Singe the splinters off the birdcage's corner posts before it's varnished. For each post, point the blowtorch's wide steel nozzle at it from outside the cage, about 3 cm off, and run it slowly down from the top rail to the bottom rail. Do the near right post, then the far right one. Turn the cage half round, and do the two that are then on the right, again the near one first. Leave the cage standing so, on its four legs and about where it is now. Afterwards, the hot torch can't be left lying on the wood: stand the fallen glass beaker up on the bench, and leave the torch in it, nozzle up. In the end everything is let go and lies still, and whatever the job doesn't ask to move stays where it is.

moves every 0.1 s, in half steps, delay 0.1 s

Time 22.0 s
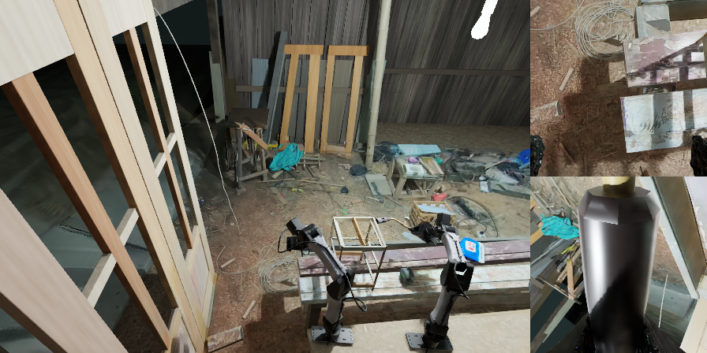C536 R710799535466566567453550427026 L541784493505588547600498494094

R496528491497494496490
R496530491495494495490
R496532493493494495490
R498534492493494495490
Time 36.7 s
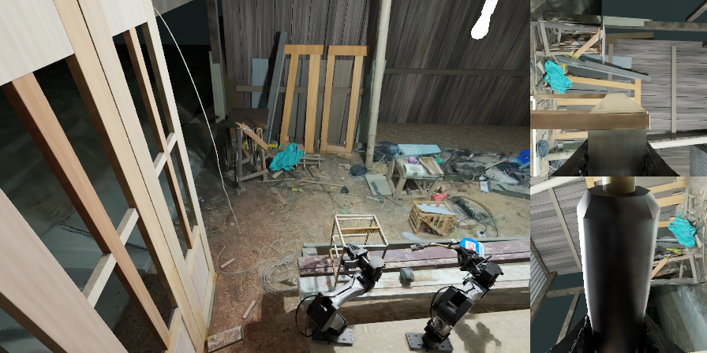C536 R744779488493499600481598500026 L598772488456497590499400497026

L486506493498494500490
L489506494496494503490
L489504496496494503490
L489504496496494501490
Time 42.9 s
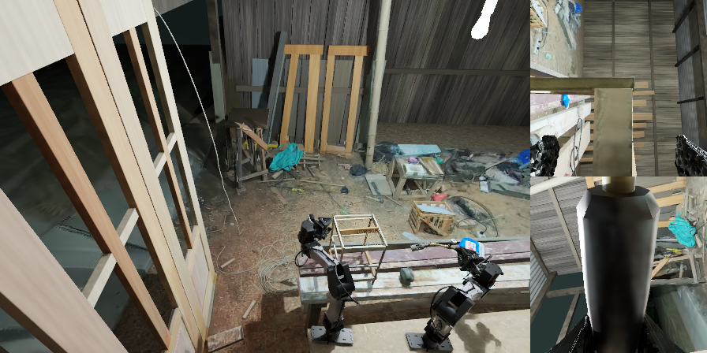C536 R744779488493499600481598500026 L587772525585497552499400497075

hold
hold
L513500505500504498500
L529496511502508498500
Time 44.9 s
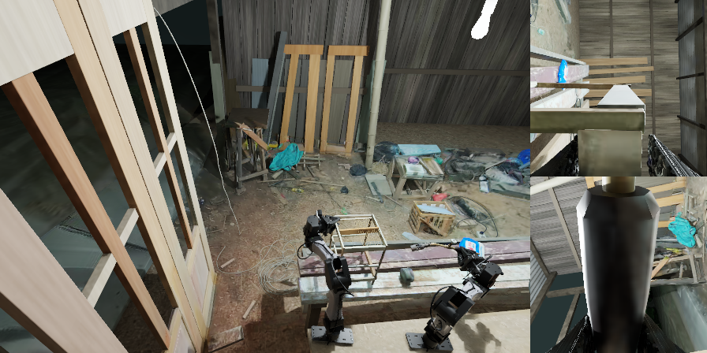C536 R744779488493499600481598500026 L598771529592496538498400495041

hold
hold
L500502500498500500460
L500502500498500500460
L500500500498500500474
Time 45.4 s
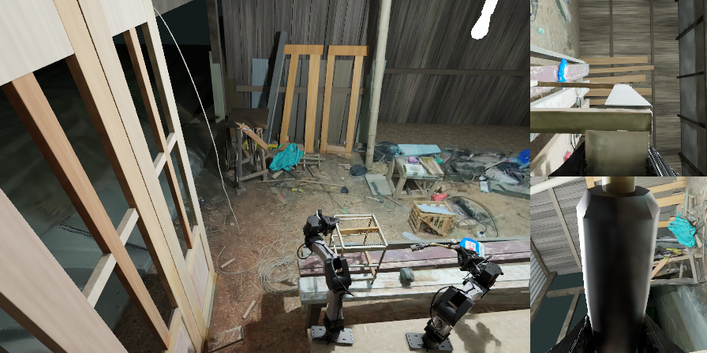C536 R744779488493499600481598500026 L598771529593496538498400496027

L500502500498500500474
L500502500498500500474
hold
hold
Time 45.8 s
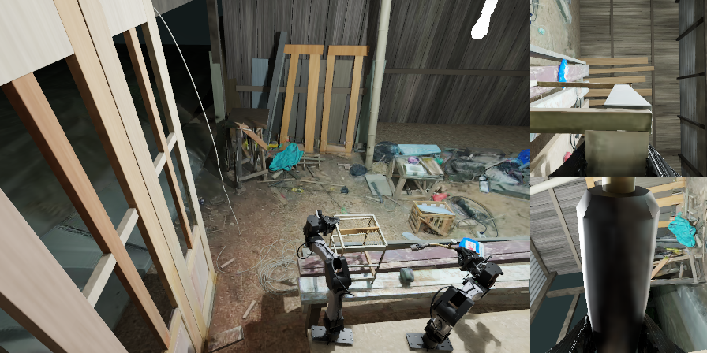C536 R744779488493499600481598500026 L598772529592496538498400496027

hold
hold
L502496498
L502496498
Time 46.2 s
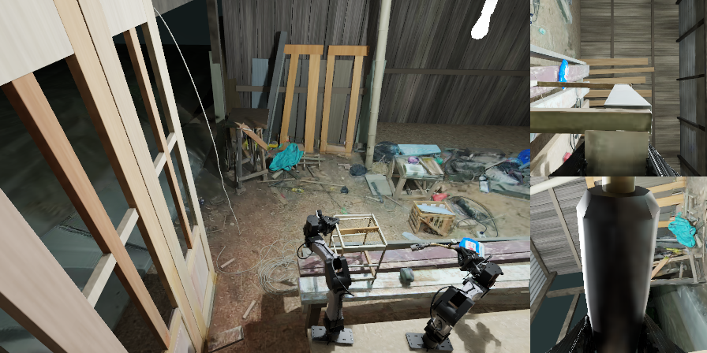C536 R744779488493499600481598500026 L598772529592497538498400497027

hold
L502496498
L502496498
L502496498
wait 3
L502480498
L502462498
L491436487502490500490
L481418477500476498490
L470428461497460496490
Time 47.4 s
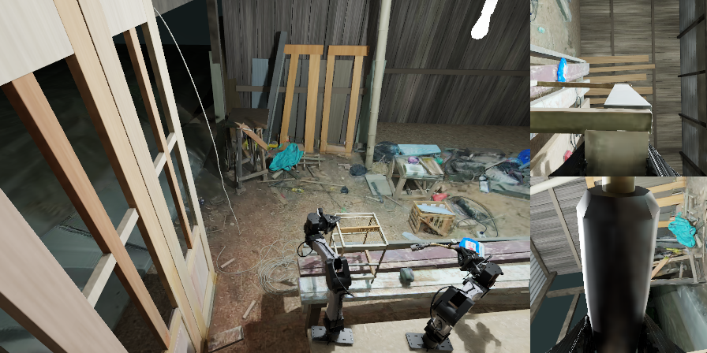C536 R744779488493499600481598500026 L599767528593497538498400496027

L462438455499446496490
L452464455499434494490
L445496462492430491490
L445514472488428490490
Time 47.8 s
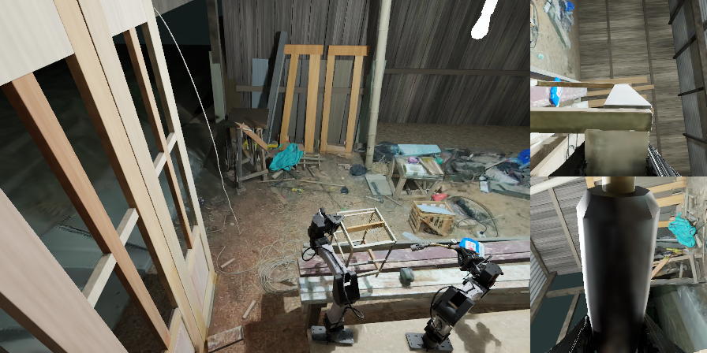C536 R744779488493499600481598500026 L598755516583495556500400490027

L444516477490426490490
L447514472492424489490
L451512467494424491490
L454510466494424491490
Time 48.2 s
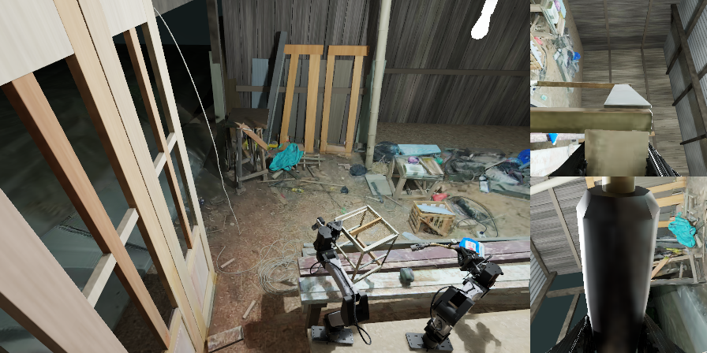C536 R744779488493499600481598500026 L593755508561495579501400493027

L461512467496426491490
L461518469496424491490
L459522469496422491490
L458522472496422491490
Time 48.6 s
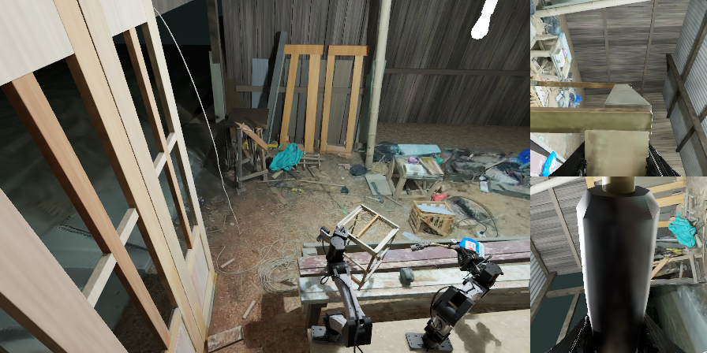C536 R744779488493499600481598500026 L596756499539495592501400494027

L452518475498422490490
L449516478500422490490
L447512480502420491490
L448508476504420491490
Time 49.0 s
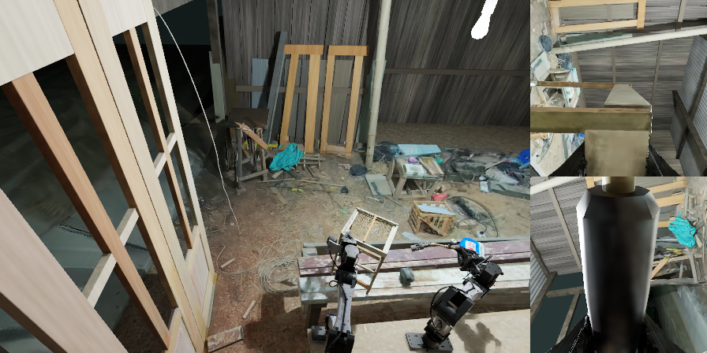C536 R744779488493499600481598500026 L599760493517500598503400499027

L447502472508418490490
L449500468510418488490
L453498467511416485490
L455500470514422481490
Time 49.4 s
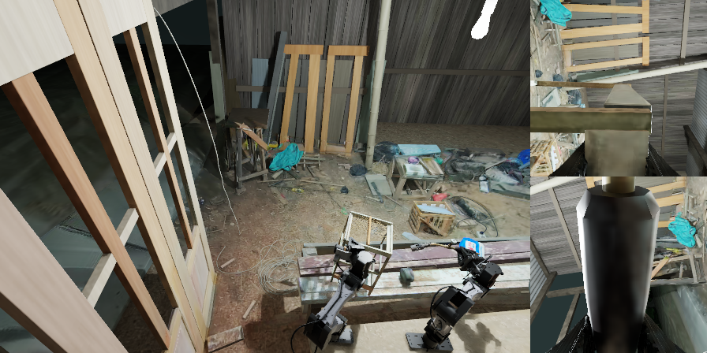C536 R744779488493499600481598500026 L600762487493500600509400501027

L460510475514430479490
L461522477512442479490
L465524478512452477490
L470524484512466477490
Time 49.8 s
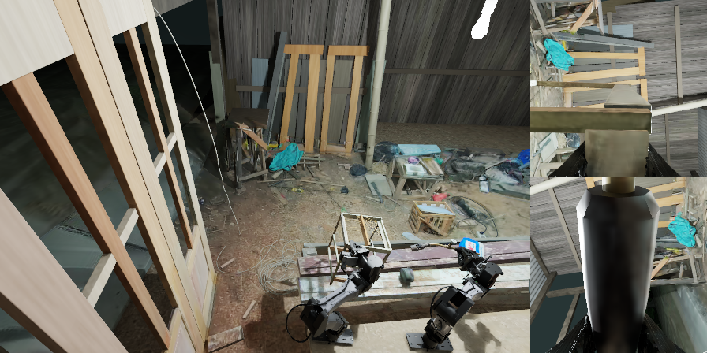C536 R744779488493499600481598500026 L599765484469497595510400500027

L475528489510476478490
L478528494508484480490
L485528497507488482490
L491530498507492484490
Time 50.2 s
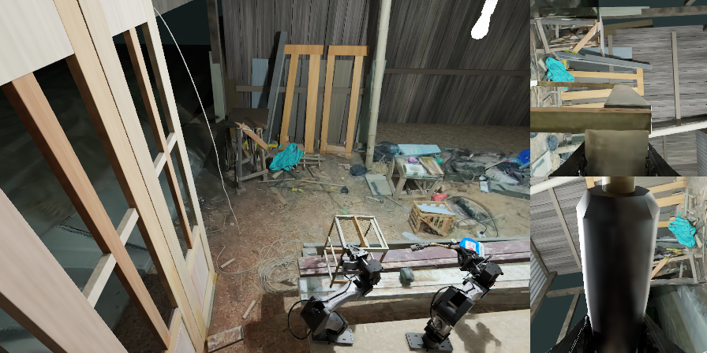C536 R744779488493499600481598500026 L597769483461496592507400499027

L494532499507494486490
L494526499506494489490
L494518499504496491490
L496514499502496491490
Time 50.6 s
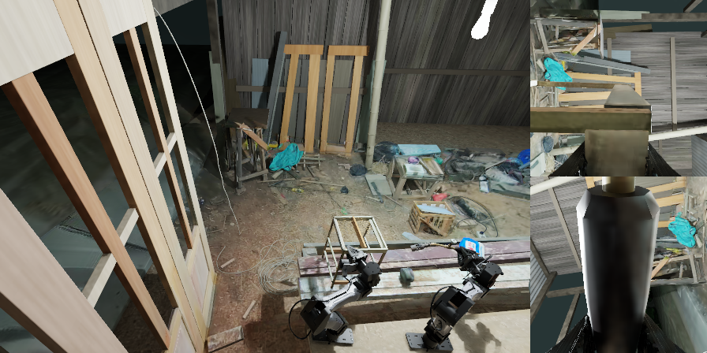C536 R744779488493499600481598500026 L596771483460496592504400497027

L496514501502496491490
L498516500503496493490
L498514500503496493490
L496512501503498493490
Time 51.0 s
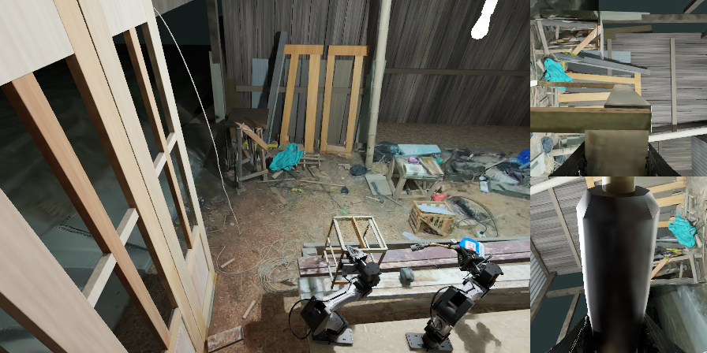C536 R744779488493499600481598500026 L596772483459496591502400497027

L496506501
L498504500
L500504502
hold
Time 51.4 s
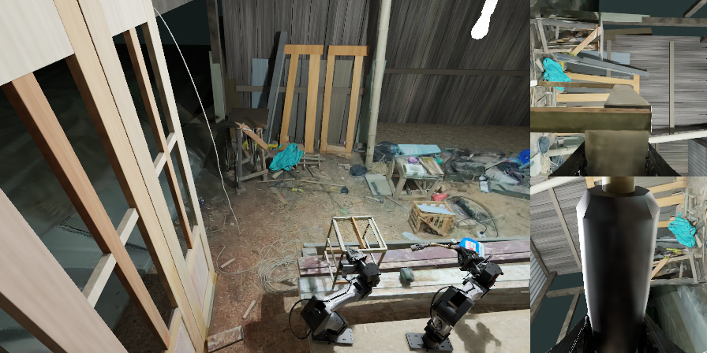C536 R744779488493499600481598500026 L596772483459496591501400496027

hold
hold
hold
hold
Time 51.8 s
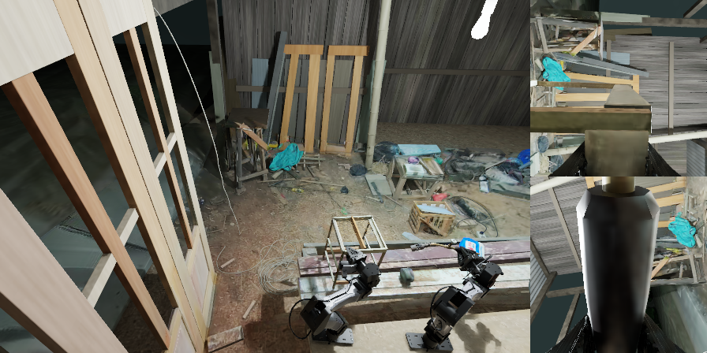C536 R744779488493499600481598500026 L596772483459496591500400496027

hold
L500500500498500502540
L500500500498500502540
L500500500498500502540
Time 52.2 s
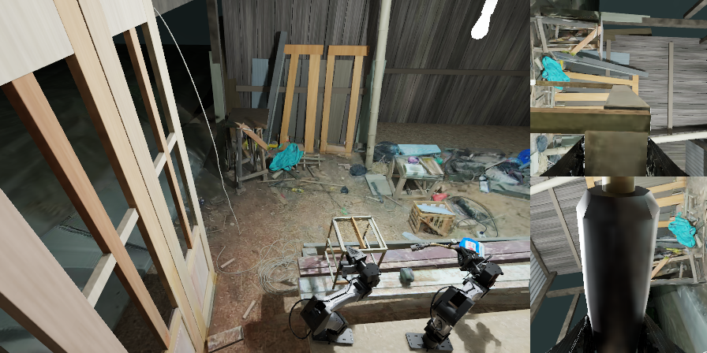C536 R744779488493499600481598500026 L596773483459496591498400495064

L502500500497500505512
L502500500497500507507
L500500500497500505500
hold
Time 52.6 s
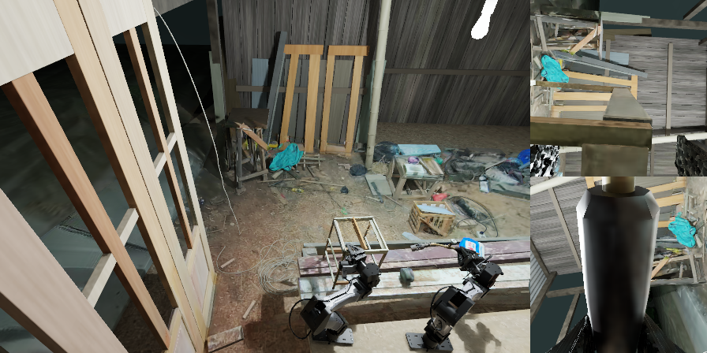C536 R744779488493499600481598500026 L596773483459496591498400495076

hold
hold
R492500500497498507490 L505494493502506500500
R483498497495496513490 L509494484502514498500
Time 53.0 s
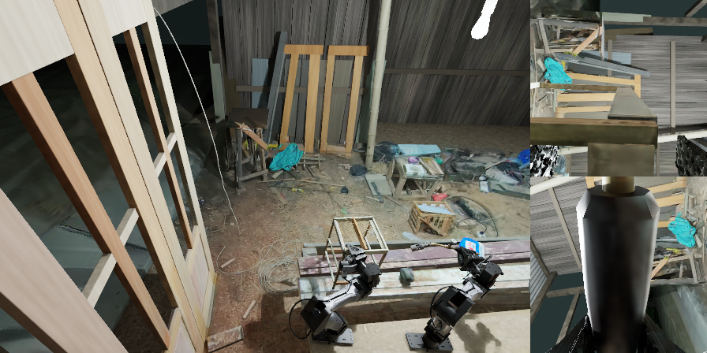C536 R744779488493499600481598500026 L596773483459497591501400497076

R460494492487492527490 L518500470500528500500
R438488484479490539490 L524502458500542500500
R416480476475486548490 L531506451500550502500
R399482473474484552490 L537514450499552506500
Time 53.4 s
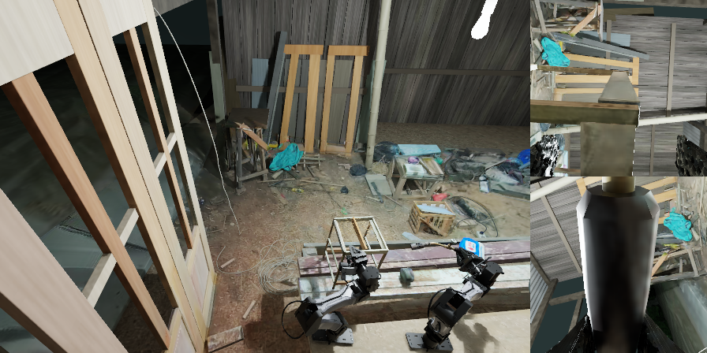C536 R740777487492504600470595493026 L598771476476496597496400495076

R387502468467484558490 L537520460498544509500
R383524464460484563490 L535528471497534515500
R384540460455488560490 L524528485497520515500
R387550455453492552490 L515524493498512511500
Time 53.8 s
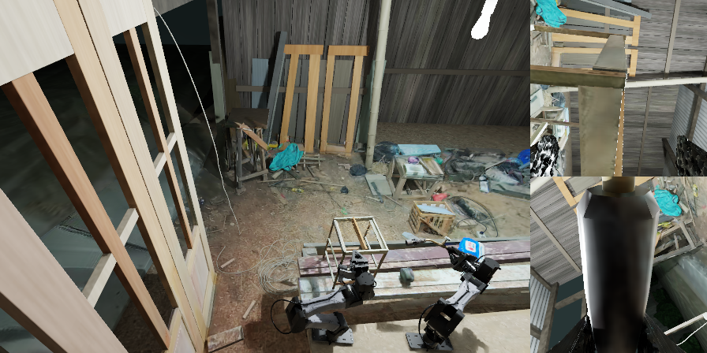C536 R725775483483515597452585479026 L602770471496496600496400496076

R410552459458496537490 L510522500500506508500
R432550465464498526490 L510520500499504504500
R458538476477498517490 L508518500
R472526483485498509490 L508518498
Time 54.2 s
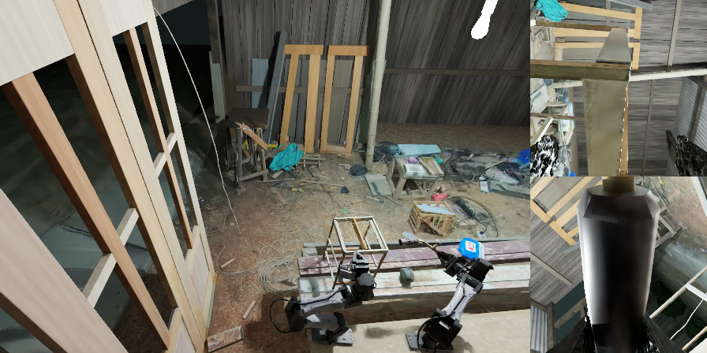C536 R715781479480528594440572466026 L602771471497496600498400496076

R479512488493496505490 L506516499
R478502490498494502490 L506512499
R476498491500492502490 L502504500
R474496491500490502490
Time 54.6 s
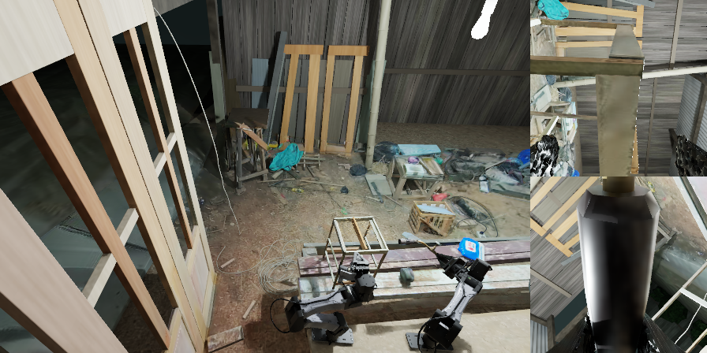C536 R715783478482531593438570464026 L603773471498496600499400496076

R476496493500492502490
R481496496502492502490
R487494498502494502490
R492494500502494502490
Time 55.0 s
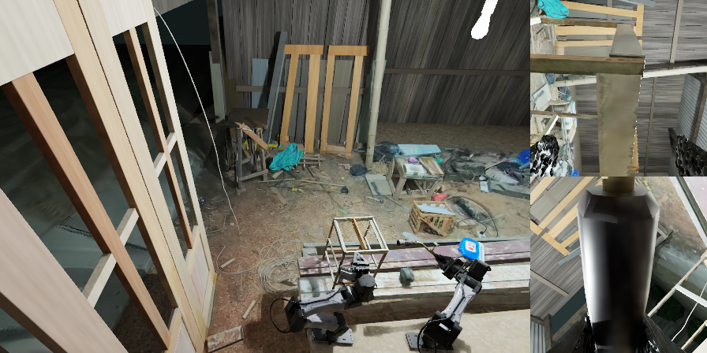C536 R713783477480532593439570463026 L603773471498496600499400496076

R496496501
R498496500
hold
hold
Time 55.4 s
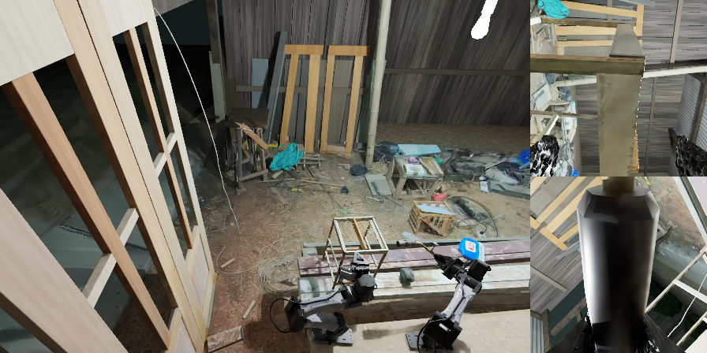C536 R712782477477530593440571462026 L603773471498496600499400496076

R504504501
R504504501
R504504501
R502504502
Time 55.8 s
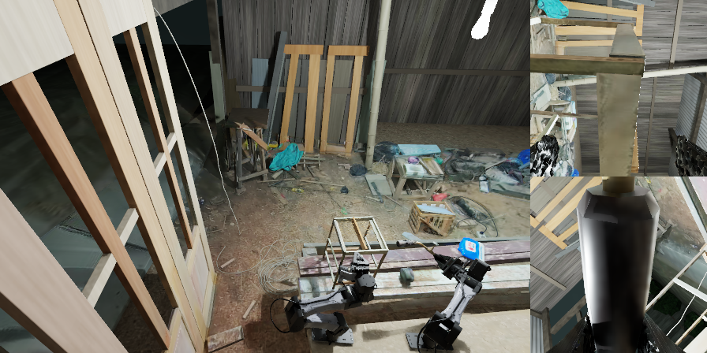C536 R712782477477530592440570462026 L603773471498496600499400496076

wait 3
R507498496499504504490
R513494491498506511490
R500500488497504505490
R487508486493502497490
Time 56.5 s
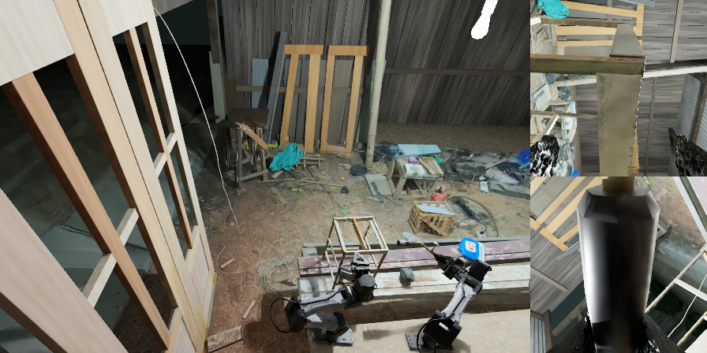C536 R713782477478531593438569463026 L603773471498496600499400496076

R477526486487500495490
R476538482482502493490
R484544483482504493490
R494550483481506496490
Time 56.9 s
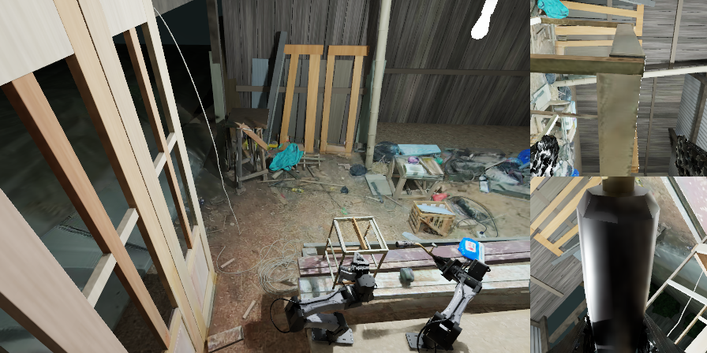C536 R710785475477536590439567458026 L603773471498496600499400496076

R501554484481506496490
R501558485481504496490
R499560486481504498490
R499564486481504498490
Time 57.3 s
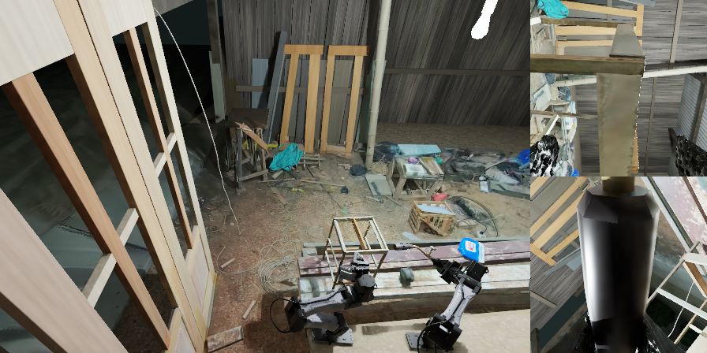C536 R710789474480542589440566455026 L603773471498496600499400496076

R497566486480502500490
R497566486480502500490
R495564487480502500490
R495566487478502500490
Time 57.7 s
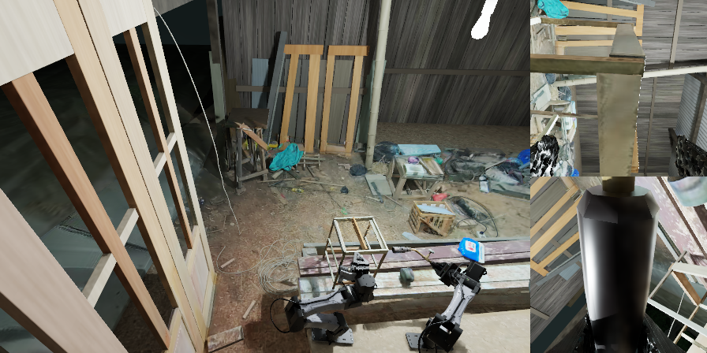C536 R710794473480548586440563451026 L603773471498496600499400496076

R495568485476502501490
R497566484476502501490
R499568484476502501490
R499570484476502503490
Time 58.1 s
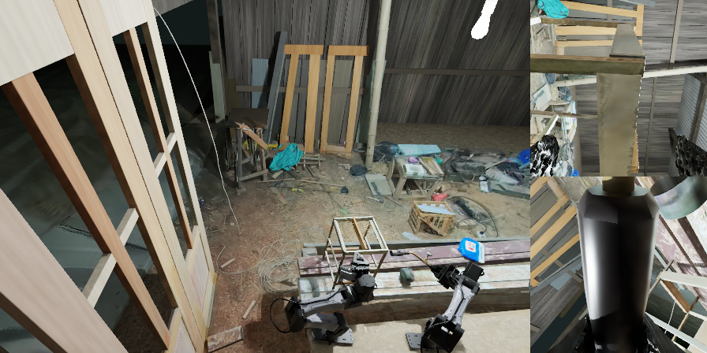C536 R709799471481554582441560447026 L603773471498496600499400496076

R497572484474502503490
R497572484474502503490
R495570485474500501490
R497570484474500501490
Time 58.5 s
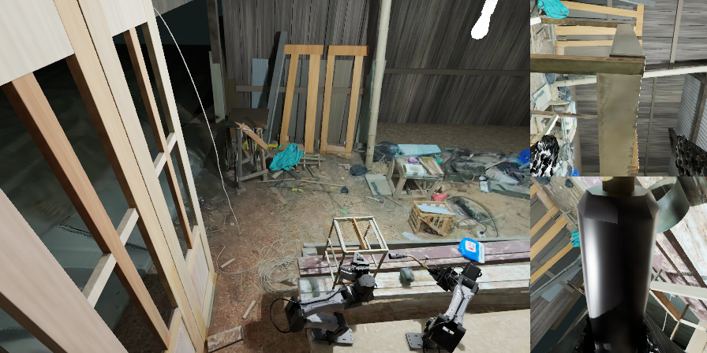C536 R709805471481560578441556442026 L603773471498496600499400496076

R496568482472502502490
R496568482472502504490
R496568480472502504490
R496568480472502504490
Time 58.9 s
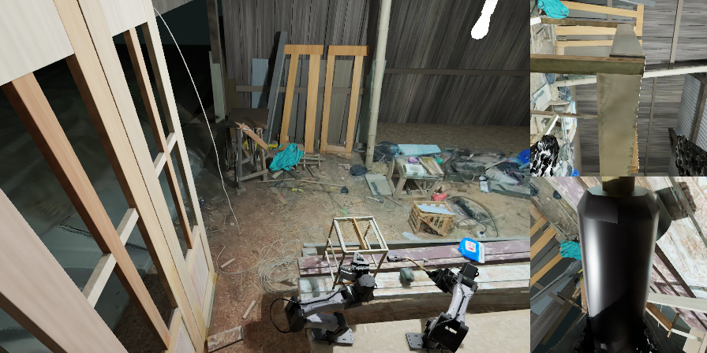C536 R709810470481566572441551438026 L603773471498496600499400496076

R494568479472502502490
R494568479470502502490
R493568477470502502490
R495568476468502504490
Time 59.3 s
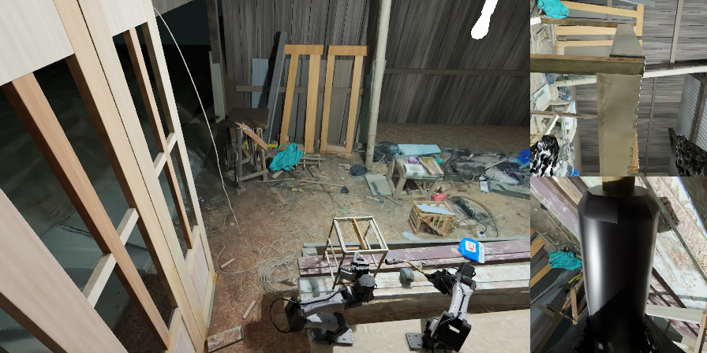C536 R709815469482572566442547433026 L603773471498496600499400496076

R495568475468504504490
R494568473468504504490
R492568471468504502490
R492566471466506503490
